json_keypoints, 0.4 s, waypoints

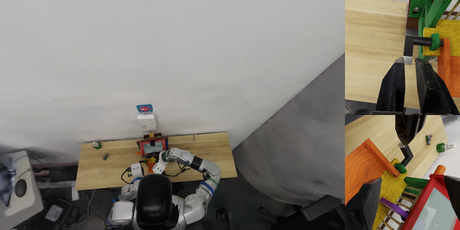R 237 53 202, -1 73 -69, 43 62 65, 64. L 204 116 161, 67 11 -73, 16 -99 -1, 10. Camera 30 -40 1205, 43 -2 -90, -1 -100 2
{"right": {"points": [238.1, -34.5, 284.0, 218.7, 26.6, 174.2, 254.4, 79.0, 229.2]}, "left": {"points": [123.2, 102.9, 248.4, 206.5, 101.2, 160.7, 201.7, 131.1, 160.8]}}

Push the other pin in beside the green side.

{"right": {"points": [238.1, -34.7, 283.8, 218.5, 26.3, 173.8, 254.6, 79.0, 229.0]}, "left": {"points": [113.2, 147.7, 264.0, 194.1, 118.6, 179.6, 189.6, 136.3, 171.5]}}
